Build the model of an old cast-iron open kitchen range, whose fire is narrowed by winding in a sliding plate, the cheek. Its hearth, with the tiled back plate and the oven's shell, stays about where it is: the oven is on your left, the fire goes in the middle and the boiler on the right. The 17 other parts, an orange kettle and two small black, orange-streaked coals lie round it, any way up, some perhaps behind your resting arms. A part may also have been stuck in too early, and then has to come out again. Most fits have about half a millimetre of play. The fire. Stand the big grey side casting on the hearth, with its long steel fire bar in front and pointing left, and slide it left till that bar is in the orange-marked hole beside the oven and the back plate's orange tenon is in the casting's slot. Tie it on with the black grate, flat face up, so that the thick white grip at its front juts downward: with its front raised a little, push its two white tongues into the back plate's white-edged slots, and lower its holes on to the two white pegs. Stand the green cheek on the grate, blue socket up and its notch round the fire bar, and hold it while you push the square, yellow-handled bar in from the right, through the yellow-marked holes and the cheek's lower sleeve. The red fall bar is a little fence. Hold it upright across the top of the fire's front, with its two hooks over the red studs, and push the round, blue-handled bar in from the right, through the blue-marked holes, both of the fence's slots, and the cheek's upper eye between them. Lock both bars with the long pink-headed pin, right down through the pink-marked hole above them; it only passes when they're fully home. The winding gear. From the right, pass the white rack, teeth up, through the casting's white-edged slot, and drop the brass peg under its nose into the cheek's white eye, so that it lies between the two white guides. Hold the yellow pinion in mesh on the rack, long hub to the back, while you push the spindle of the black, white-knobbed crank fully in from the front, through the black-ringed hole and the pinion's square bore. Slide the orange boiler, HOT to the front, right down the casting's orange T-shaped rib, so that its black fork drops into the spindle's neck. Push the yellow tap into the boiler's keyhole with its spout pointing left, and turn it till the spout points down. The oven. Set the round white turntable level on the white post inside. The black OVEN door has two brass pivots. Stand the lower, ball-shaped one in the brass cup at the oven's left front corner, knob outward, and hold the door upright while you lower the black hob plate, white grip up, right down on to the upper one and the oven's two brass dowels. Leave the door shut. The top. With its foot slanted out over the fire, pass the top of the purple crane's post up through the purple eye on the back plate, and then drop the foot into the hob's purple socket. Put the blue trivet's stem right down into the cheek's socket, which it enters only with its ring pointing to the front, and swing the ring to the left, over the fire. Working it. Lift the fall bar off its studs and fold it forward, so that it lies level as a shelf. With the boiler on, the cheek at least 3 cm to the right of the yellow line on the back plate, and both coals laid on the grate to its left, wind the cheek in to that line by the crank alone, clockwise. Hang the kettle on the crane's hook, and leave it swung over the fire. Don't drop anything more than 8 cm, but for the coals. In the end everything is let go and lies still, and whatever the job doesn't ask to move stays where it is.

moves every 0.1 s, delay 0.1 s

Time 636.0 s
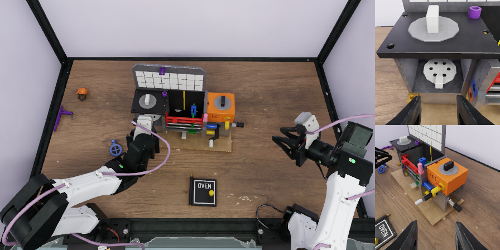C559 R565681348434537565570500572033 L467712372508536593600497492033

L492495480481504504500
L491493480480504504500
L492490481478504503500
L492488482477504503500
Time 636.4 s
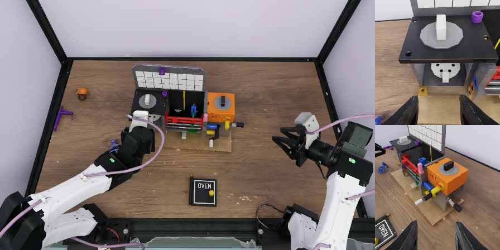C559 R565681348434537565570500572033 L465705369507547588600500492038

L496486489474504503500
L499485495473504503500
L504487504472504502500
L507491508471505502500
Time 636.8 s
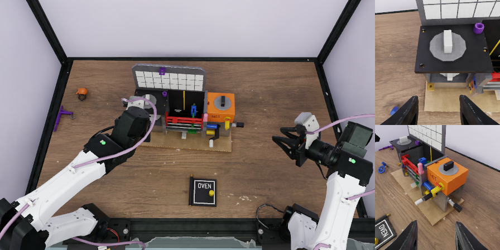C559 R565681348434537565570500572033 L463693370506561579600501492038

L509494510472504501500
L511492511474504499500
L511493511475504498500
L510494510476504498500
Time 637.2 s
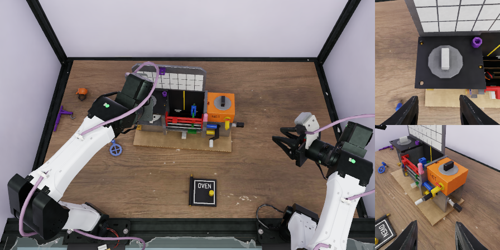C559 R565681348434537565570500572033 L465686378504575566600501493038

L509506511480504498500
L508516509484504498500
L507523504487504498500
L506522502490504498500
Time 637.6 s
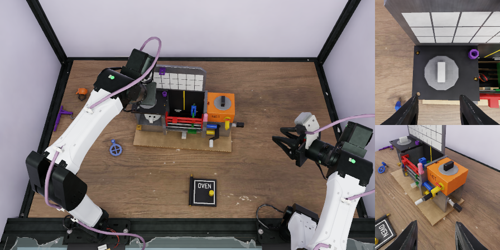C559 R565681348434537565570500572033 L466685385504584554600499494038

L507518501493504497500
L506515501495504497500
L506516501496504497500
L506518501496504498500
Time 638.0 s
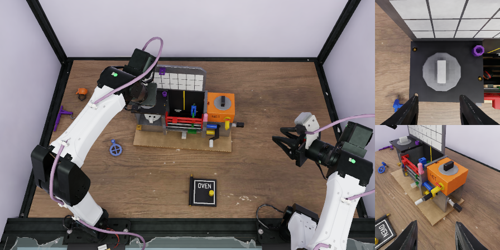C559 R565681348434537565570500572033 L466688385504586551600499493038

L506520501495504498500
L505514503497502498500
L504510505499501498500
L504509504
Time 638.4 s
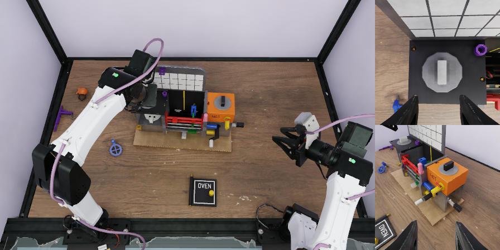C559 R565681348434537565570500572033 L466690386504587550600499493038

L503509503
L503510502
L503510501
L502510501
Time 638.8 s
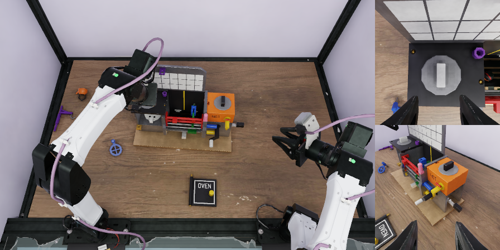C559 R565681348434537565570500572033 L466690386505586551600499493038

L502510501
L502510501
L502510501
L503510501
L503510501
L504508500
L504505500
L504504499
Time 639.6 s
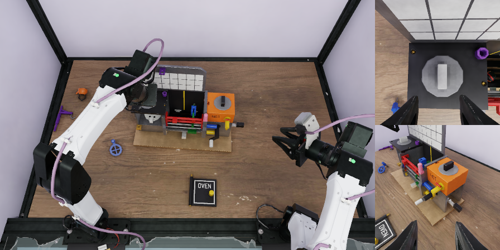C559 R565681348434537565570500572033 L466691387504586550600499493038

L504504499
L504504499
L504504499
L504504499
L503504499
L502504500
L501502500
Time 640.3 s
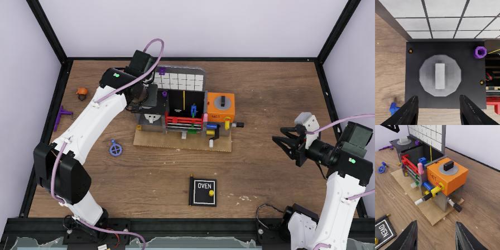C559 R565681348434537565570500572033 L467692387506587550600498493038

hold
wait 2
L500504502
L500507504
L500513507
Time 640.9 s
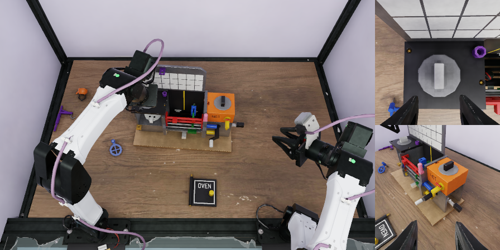C559 R565681348434537565570500572033 L467692387506587549600497492038

L501516510
L501512509
L502510509
L502508509
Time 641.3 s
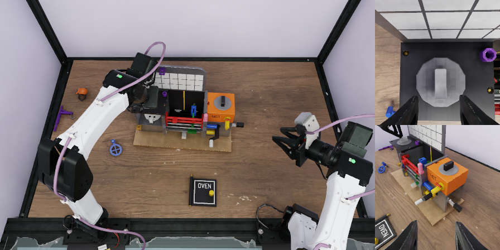C559 R565681348434537565570500572033 L467697389506588548600498493038

L502509508
L501508507
L501507506
L501506506
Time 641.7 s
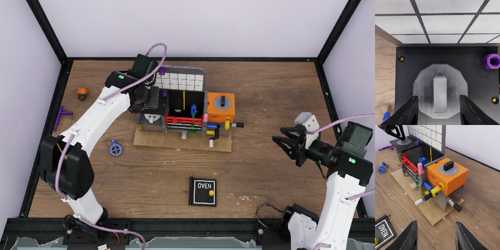C559 R565681348434537565570500572033 L467700391506587548600497493038

L501506505
L501507505
L501506505
L501503504
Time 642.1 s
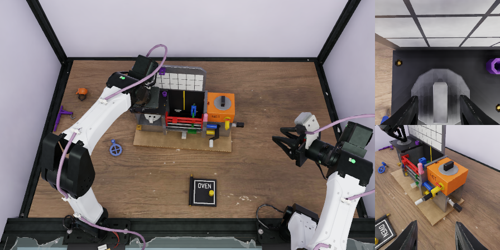C559 R565681348434537565570500572033 L467702392506587549600497492038

L501502502
L501501502
L501501502
L501500502
L501500502
L501500502
L501500502
L501500502
L501501502
L501500502
L501500502
L501500502
L501500502
L501500502
L501500502
L501500502
L501500502
L501500502
L501500502
L501500502
L501500502
R497508494492501500509 L501499503501501500462
R494516488483501500509 L501498504501501500462
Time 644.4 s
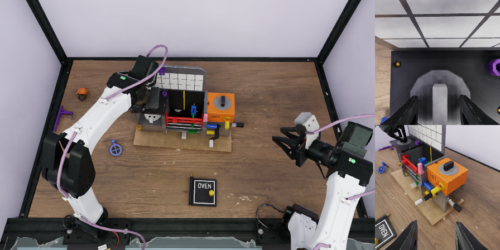C559 R565681347434537565570500572034 L467703392506587549600497492029

R490524479471502500506 L501488503502501500480
R487528472463503500500 L501479502503501500489
R486529467458504500500 L502463497504500500489
R487531464455506499500 L502448493506500500489
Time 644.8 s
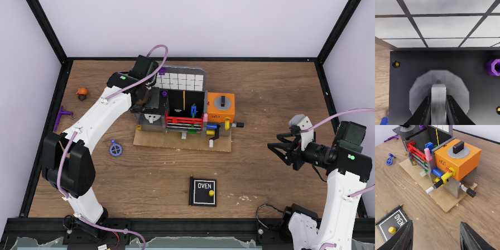C559 R562686343433550555570516570041 L467702392506587548600497492013

R489531463454506499500 L501438486506500499490
R490531463454507499500 L497428480506499499490
R490532462453508498500 L497430478506499498490
R489533460452507498500 L495446475504499499490
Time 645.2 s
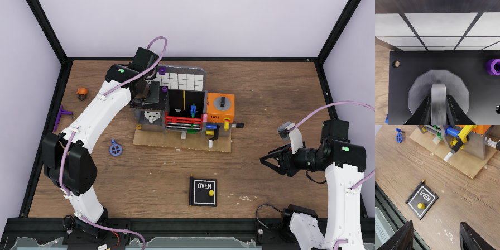C559 R558695334433567532571543556041 L468693392507587549600497491013

R488531467458508495500 L493472475499498501490
R488530474463508493500 L494487478496498502490
R486525485473509488500 L495489481497498501490
R485521495481510485500 L497486485
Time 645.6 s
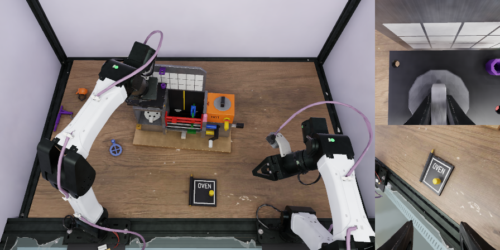C559 R552703326435576506573559535041 L467688389506587548600498491013

R482519504486511482500 L498485488
R481519510488512480500 L498484489
R476522514487514476500 L498484489
R472523517487515473500 L498484489
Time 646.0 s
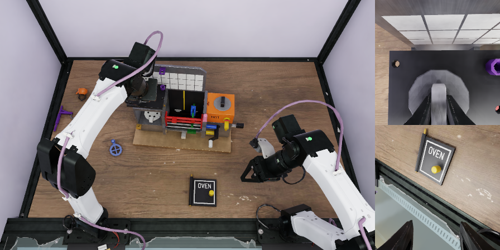C559 R545708323448585493582553524041 L467689389506588547600498491013

R468524518487516469500 L498484489
R466526517486517467500 L498484489
R466527516486517466500 L498484489
R466525514487516467500 L499484490
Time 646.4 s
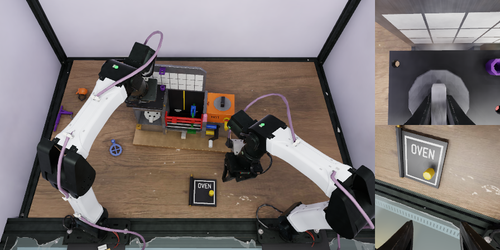C559 R533717326473594477595530509041 L466689388506588547600498491013

R476529507491513473500 L499485492502499499490
R486533498493510478500 L499488494
R501530489496507484500 L498491496
R504526489499505490500 L498493498
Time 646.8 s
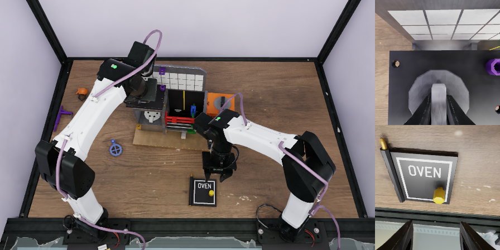C559 R522728328492594466600507498041 L467686387506588546600498491013

R503516494502503495500 L499493498
R503509497502502497500 L499493499
R501503500503501498500 L499493499
R503502499502500498500 L499494499
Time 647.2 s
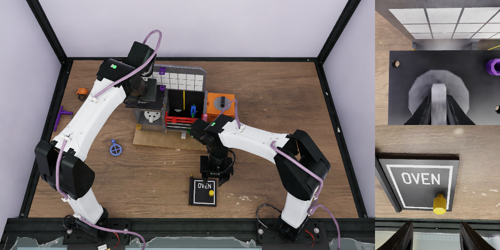C559 R521732327493594466600505494041 L466686386506588546600498491013

R505502498502500497500 L499494499
R506501497501500496500 L499494499
R507501496501500496500 L499494499
R507501496501500496500 L499494499
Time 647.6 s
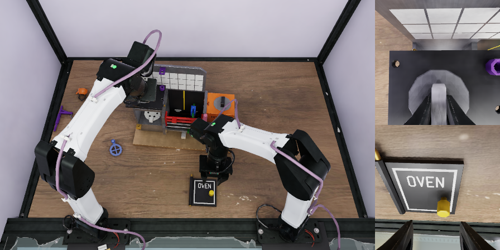C559 R521732328492594467600506494041 L466686386506588546600498491013

R508501496501500496500 L499494499
R508501496501500496500 L499496500
R508501495500500495500
R508501495500500495500
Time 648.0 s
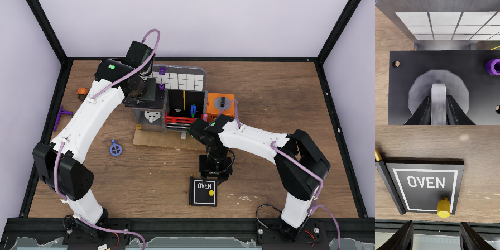C559 R520732328492594467600507494041 L466684386506588548600497492013

R508501495500500495500
R508501495500500495500
R508501495500500496500
R508501495500500496500
R507501495500499496500
R506500496500499497500
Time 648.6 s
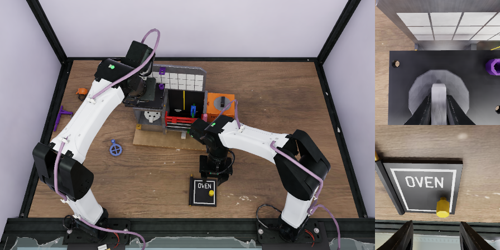C559 R521733328492594467600506493041 L466684386506587548600497492013

R506499496500499497500
R506499496500499497500
R506499496500499497500
R506499496500499497500
R506499496
R506499496
R505499497
R504499498
R502499499
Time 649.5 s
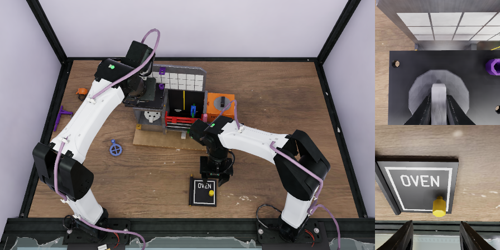C559 R522733327495594467600504494041 L466684386506587548600498492013

R501499499
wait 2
R500504497
R500508495500500499500
R499514492
R496517494501500499500
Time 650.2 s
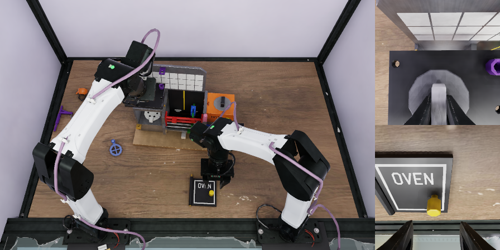C559 R523734325497594465600501494041 L466684386506587548600498492013

R494518496
R493514500
R494514501
R495514502
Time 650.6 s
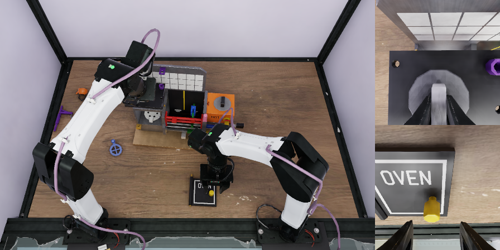C559 R523737322498594466600500495041 L466684386506587548600498492013

R496515501
R495515500
R495515500
R495514500
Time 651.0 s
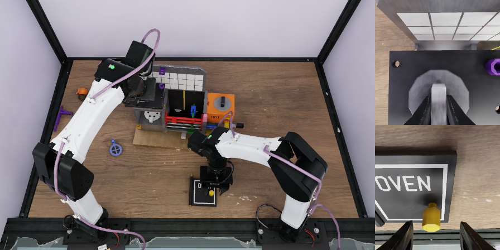C559 R523740322498594466600500495041 L466684386506587548600498492013

R496512502
R496509503
R496507503
R496506503
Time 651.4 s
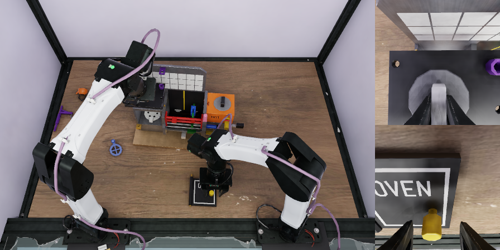C559 R523742321498594466600500495041 L466684386506587548600498492013

R497506502
R497506502
R497506502
R497506502
R497506502
R498505501
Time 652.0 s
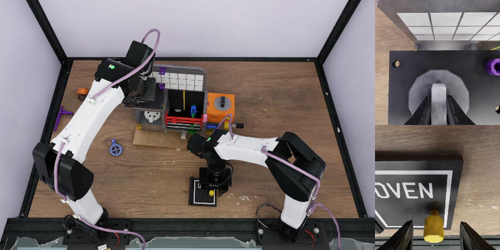C559 R522742322498594467600500494041 L466684386506587548600498492013

R498503501
hold
hold
hold
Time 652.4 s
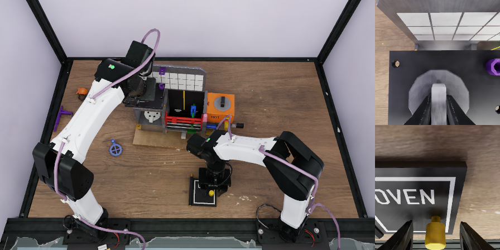C559 R522743322498594467600500494041 L466684386506588548600498492013

hold
R500499500500500500460
R501499499500500499460
R498489502501500501477
R495478504502499502485
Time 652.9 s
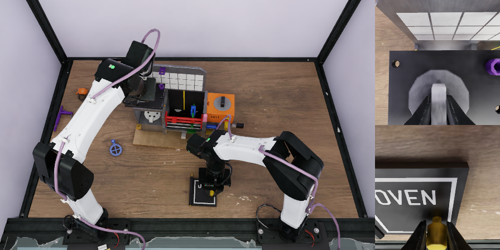C559 R522743322498594467600500494016 L466684386506588548600498492013

R496454505503500502485
R498430505504500501485
R483428517515500503490
R473436525525500503490
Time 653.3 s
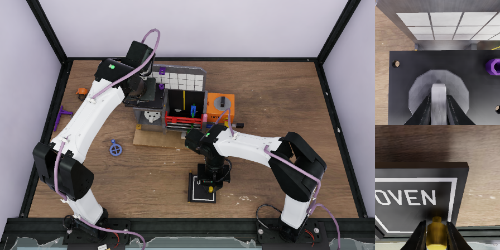C559 R520734324497595469600501494016 L466684386506588548600498492013

R468461531532501499490
R467479535535503495490
R466485543539505495490
R462486551542506496490
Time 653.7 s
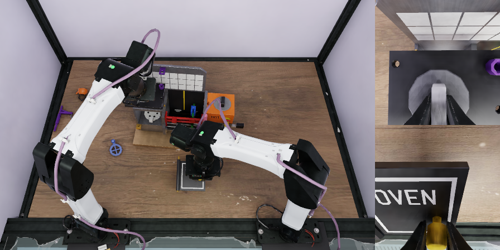C559 R510723329498600495600501498016 L466684386506588548600498492013

R458482556545506499490
R455476558547506501490
R454472559548505502490
R453469560549505502490
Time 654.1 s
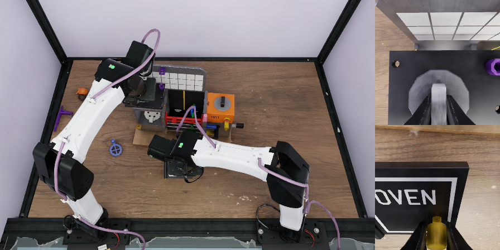C559 R499723340505595530600496496016 L466684386506588548600498492013

R454467560550504502490
R454464560551504502490
R455460558551504502490
R454457556552504503490
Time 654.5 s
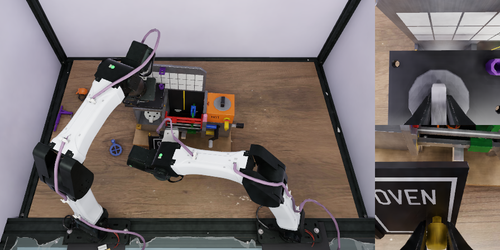C559 R486722352507576564600495495016 L466684386506588548600498492013

R460455558548504503490
R468455559544504503490
R481463559532504502490
R492470559523503502490
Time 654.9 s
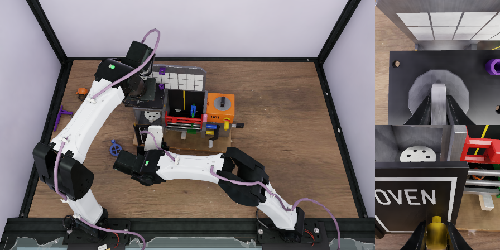C559 R474721364507549587600496495016 L466684386506588548600498492013

R501478552516504502490
R504484543512504502490
R503489526510504502490
R500491513509503502490
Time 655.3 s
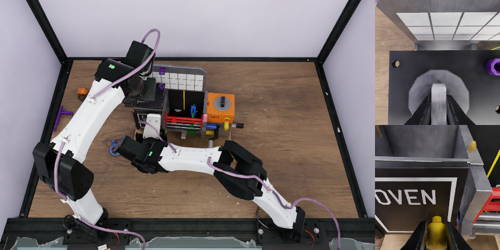C559 R473719377507540591600498494016 L466684386506588548600498492013

R501489509508503502490
R502486508507503502490
R503484508507504501490
R504484508507504501490
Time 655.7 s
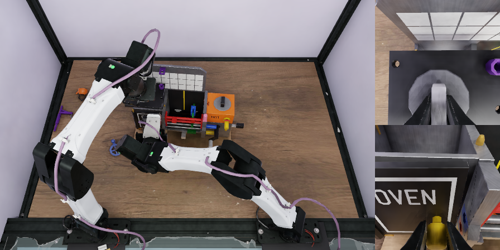C559 R473721378506539592600499494016 L466684386506588548600498492013

R504484507507504501490
R504484507507504501490
R504484507507504501490
R504484507507504501490
R504484507507504501490
R503486507506503501490
R502489505504502501490
